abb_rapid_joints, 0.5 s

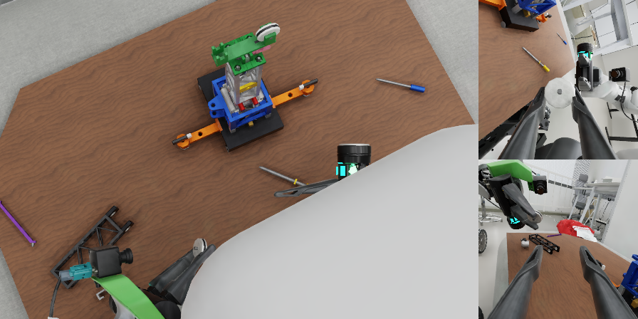R joints -1 -26 35 5 -6 21 -48, 178 -32 134, 39 89 23, 88 -44 17, 35. L joints -2 52 -39 -21 -91 -15 18, 181 83 138, 37 -89 -27, -34 -40 85, 23. Camera 151 45 817, 15 -8 -99, -45 -89 0
T_ROB_R: MoveAbsJ [-0.5,-26.1,35.1,4.7,-6.4,20.9,-47.9], vmax, fine, tool0;
T_ROB_R: g_MoveTo 35.5;
T_ROB_L: MoveAbsJ [-2.4,52.1,-39.3,-21.5,-91.2,-15.2,18.0], vmax, fine, tool0;
T_ROB_L: g_MoveTo 23.4;

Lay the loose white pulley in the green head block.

T_ROB_R: MoveAbsJ [-3.6,-23.1,37.7,8.5,-9.3,20.2,-50.7], vmax, fine, tool0;
T_ROB_R: g_MoveTo 37.2;
T_ROB_L: MoveAbsJ [-4.5,48.9,-40.8,-19.5,-92.5,-16.8,19.7], vmax, fine, tool0;
T_ROB_L: g_MoveTo 0.0;
